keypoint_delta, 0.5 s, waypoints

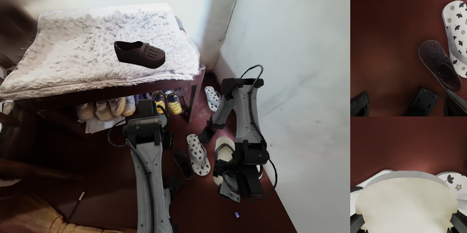R 223 622 59, -6 99 -15, -94 -1 33, 71. L -53 502 181, 9 97 24, 99 -6 -13, 71. Camera 750, 1 86 52, 100 -1 0

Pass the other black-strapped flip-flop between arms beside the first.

R513521572446500511568505536 L415501456445506551465500425
